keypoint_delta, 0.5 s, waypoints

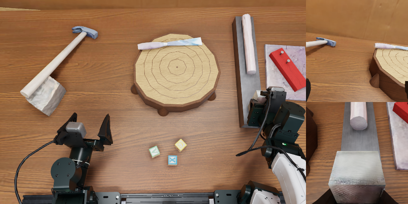R 338 800 277, 1 61 79, 100 5 -6, 30. L -187 721 204, 13 11 99, 98 -19 -11, 98. Camera 900, -1 94 33, 100 1 0

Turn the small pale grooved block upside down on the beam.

R502456546514562432489557434 L500500500
